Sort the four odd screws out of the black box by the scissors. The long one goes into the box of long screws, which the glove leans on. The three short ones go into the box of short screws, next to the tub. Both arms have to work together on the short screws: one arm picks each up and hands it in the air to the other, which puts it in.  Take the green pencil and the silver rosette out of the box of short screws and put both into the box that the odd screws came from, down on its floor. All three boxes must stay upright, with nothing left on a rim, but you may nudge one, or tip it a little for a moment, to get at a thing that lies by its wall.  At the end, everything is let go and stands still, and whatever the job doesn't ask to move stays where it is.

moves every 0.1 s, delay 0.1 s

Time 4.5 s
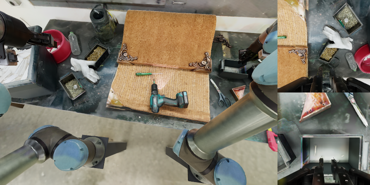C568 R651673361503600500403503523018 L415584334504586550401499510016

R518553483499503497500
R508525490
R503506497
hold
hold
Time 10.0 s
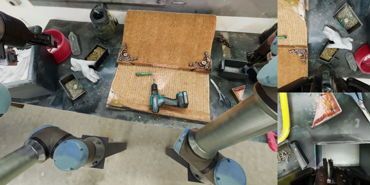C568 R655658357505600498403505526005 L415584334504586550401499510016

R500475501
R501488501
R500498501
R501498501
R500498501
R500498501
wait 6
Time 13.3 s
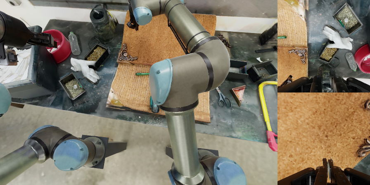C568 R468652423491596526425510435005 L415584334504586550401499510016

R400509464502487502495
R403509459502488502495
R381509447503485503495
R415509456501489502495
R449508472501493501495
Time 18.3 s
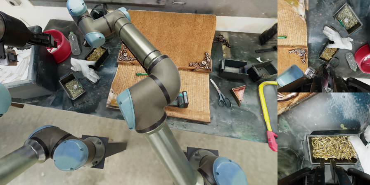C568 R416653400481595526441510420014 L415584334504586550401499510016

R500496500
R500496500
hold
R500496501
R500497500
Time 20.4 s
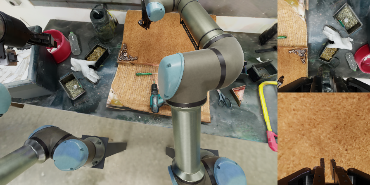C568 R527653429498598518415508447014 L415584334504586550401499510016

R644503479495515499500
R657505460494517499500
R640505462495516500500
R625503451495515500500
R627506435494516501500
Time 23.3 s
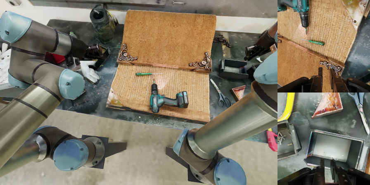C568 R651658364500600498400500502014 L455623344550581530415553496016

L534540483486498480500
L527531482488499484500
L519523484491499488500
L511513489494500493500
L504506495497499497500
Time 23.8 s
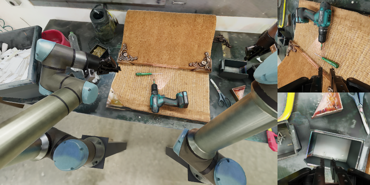C568 R651658364499600498400500502014 L467637337568571517431570484016

L501501499
L500501500
hold
hold
R502519501
R503559502500499500500
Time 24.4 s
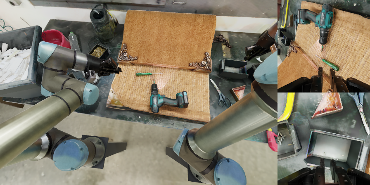C568 R651660364500600498400500502014 L467637336568571517431571483016

R502594501
R499588498
R499547498
R500513499
hold
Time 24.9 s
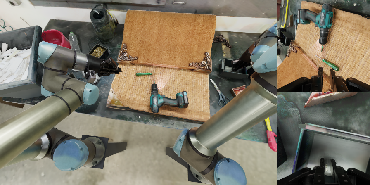C568 R652688364499600498400499501014 L467637336568571517431571483016

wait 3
R500501500
R500502500
R500502500
R500503499
R499503499
R499504499
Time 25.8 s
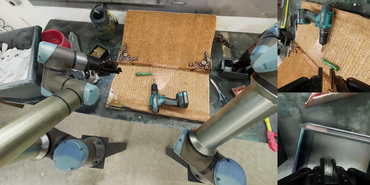C568 R652688364500600498400500501014 L467637336568571517431571483016

R499503500
R500502500
R500501500
R499501500
hold
R500501500
R500502500
hold
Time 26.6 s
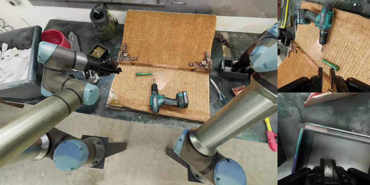C568 R652689364499600498400499501014 L467637336568571517431571483016

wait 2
R499501500
R499501500
R499502500
R499502499
R499502499
R500500500
hold
R500499500
hold
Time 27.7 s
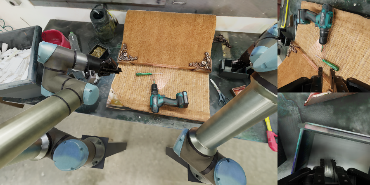C568 R652690364500600498400500501014 L467637336568571517431571483016

hold
R500500500500500500485
R500500500500500500485
R500500500500500500487
hold
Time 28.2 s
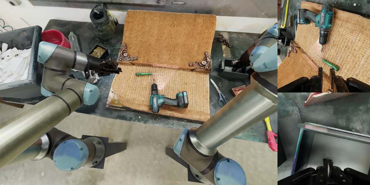C568 R652689364499600498400499501004 L467637336568571517431571483016

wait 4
R500496500
R500492500
R500476500
R500461501
R501447501
R500442501
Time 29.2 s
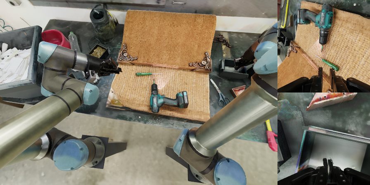C568 R652678364499600498400499501004 L467637336568571517431571483016

R500447500
R500456500
R500476500
R500488501
R500498500
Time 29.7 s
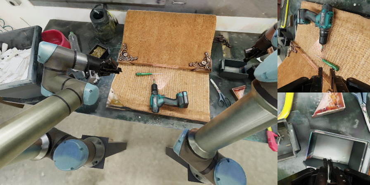C568 R652662364499600498400499501004 L467637336568571517431571483016

hold
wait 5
R492500504501498501496
R468500513503491503496
R432499525505481507496
R395498533507471510496
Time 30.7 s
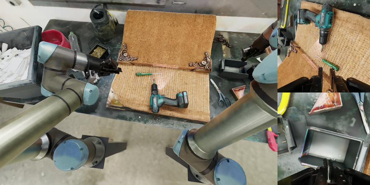C568 R642662368496600501400496491004 L467637336568571517431571483016

R365496534509463513497
R339494527511456516497
R391494515508470511497
R380492504509468512497
R359488492511463515497
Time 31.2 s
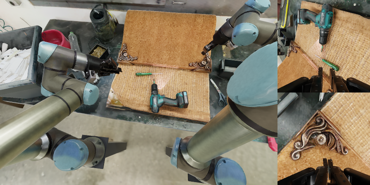C568 R587660378475597507420484442004 L467637336568571517431571483016

R374490492509467513497
R378487480509468514497
R367484464511465516497
R382486466510469514497
R394484458509471513497
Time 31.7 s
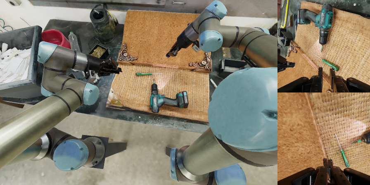C568 R522653367449586501472484405003 L467637336568571517431571483016

R394482448509470515497
R407484453508474513497
R426485454507479512497
R433485453507480511497
R424483443508477514497
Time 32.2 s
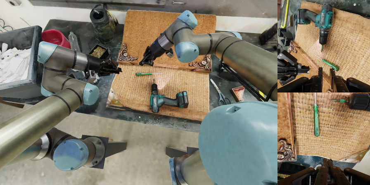C568 R484646346435575488512494401003 L467637336568571517431571483016

R455489464505486509497
R481495484502494504497
R495499496
hold
hold
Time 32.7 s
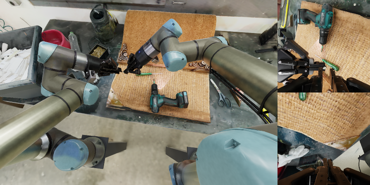C568 R473643337431571483524500403003 L467637336568571517431571483016

hold
L501500500
L501501500
L502501501
L502502501
L503501501
L502501500
L502501500
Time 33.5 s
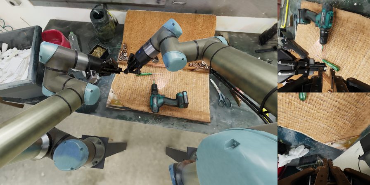C568 R473643337431571483524500403003 L468637337568571517431571483016

L502502501
L503502501
L502502501
L502501500
L502502500
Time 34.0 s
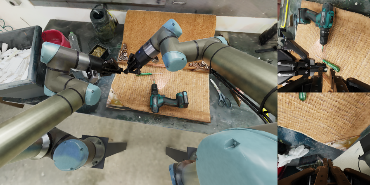C568 R473643337431571483524500403003 L469638337568571517431571483016

L503502500
L502502501
L502501501
L502501501
L502501501
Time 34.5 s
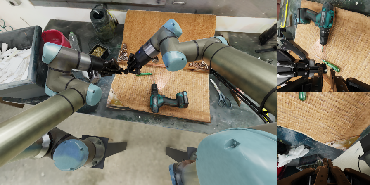C568 R473643338431571483524500403003 L470639337568571517431571483016

L501501500
L501501500
L501501500
L501501501
L501501500
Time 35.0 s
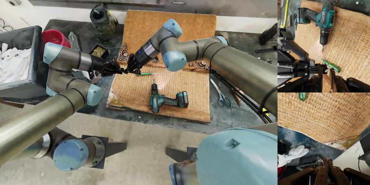C568 R473643338431571483524500403003 L471639337568571517431571483016

L501501500
L501501500
L501501501
L501502500
L501502500
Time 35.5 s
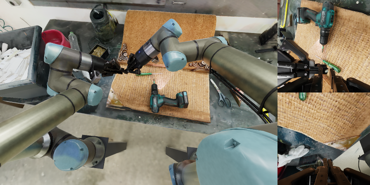C568 R473643338431571483524500403003 L471640337568571517431571483016

L501501500
L502501500
hold
L502501500
L501501500
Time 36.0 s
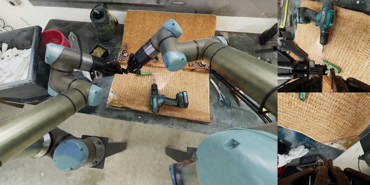C568 R473643338431571483524500403003 L472640337568571517431571483016

L501502500
hold
L500500500
hold
hold
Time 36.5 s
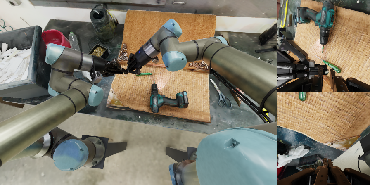C568 R473643338431571483524500403003 L472640337568571517431571483016

hold
hold
L500500500500500500484
L500500500500500500484
L500500500500500500485
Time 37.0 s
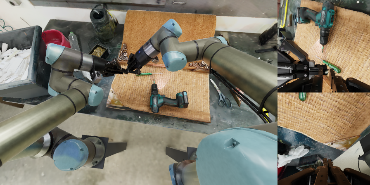C568 R473643338431571483524500403003 L472640337568571517431570483004

hold
hold
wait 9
R500499500500500500523
R500499500500500500523
R500499500500500500522
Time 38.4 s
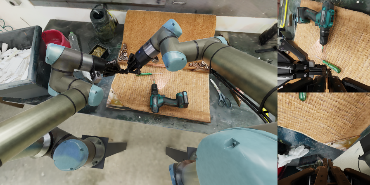C568 R473643338431571483524500403017 L472640337568571517431570483004

R500499500500500500509
hold
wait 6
R504496501
R508492502
R515481504
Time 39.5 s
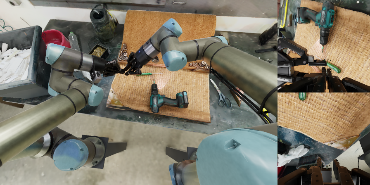C568 R474642338431571483524500403026 L472640337568571517431571483004

R520472506
R515478505
R507490503
hold
hold
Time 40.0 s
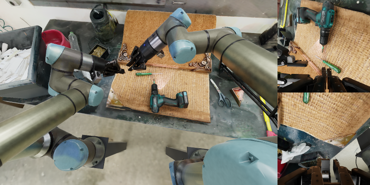C568 R478635339431571483524500403026 L472640337568571517431570483004

L499501501500499500496
L496503503497496501496
L491507505494492502496
L484512507490488504496
L479515509488484505496
L473518510485481506496
L469520510484477507496
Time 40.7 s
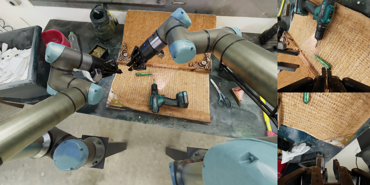C568 R479635339431571483524500403026 L465646340560578518433562459004

L464522509482474508496
L460523508481471509496
L455523506481469509496
L451523504481466510496
L448522501481465511496
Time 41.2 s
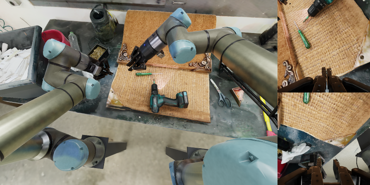C568 R479635339431571483524500403026 L446656344540590517455535418004

L446520498482463512496
L445519495483463512496
L444516492485463513496
L444513490486464514496
L445510487488465514496
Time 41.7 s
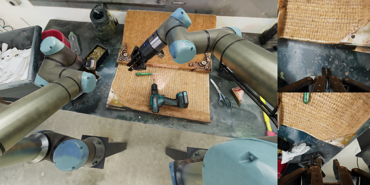C568 R479635339431571483524500403026 L421665341513599507506506400004

L447508485489466514496
L449505484491468514496
L453502484492470515496
L456500484494472514496
L461499484495475513496
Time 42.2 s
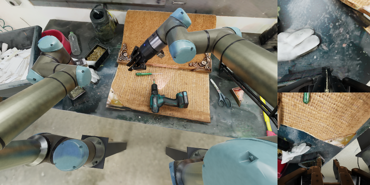C568 R479635339431571483524500403026 L399667334490599493553499415004

L465498485496479512496
L471497487497482511496
L477497490498486509496
L483498493499490506496
L489499496499494503496
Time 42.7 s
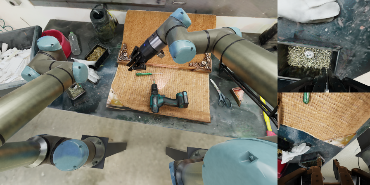C568 R479635339431571483524500403026 L386666328477596484573506432004

L495499498500497501496
hold
hold
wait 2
L497513499
L491540496
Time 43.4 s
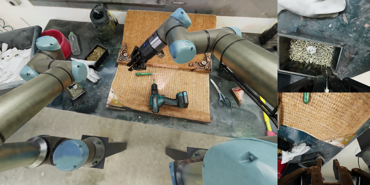C568 R479635339431571483524500403026 L385666328477596484575507434004

L484563490
L485558487
L492530491
L498508497
hold
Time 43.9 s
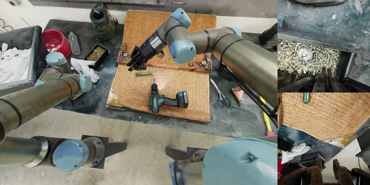C568 R479635339431571483524500403026 L380685324477596484575507434004

hold
hold
L500500500500500500514
L500500500500500500512
L500500500500500500512
hold
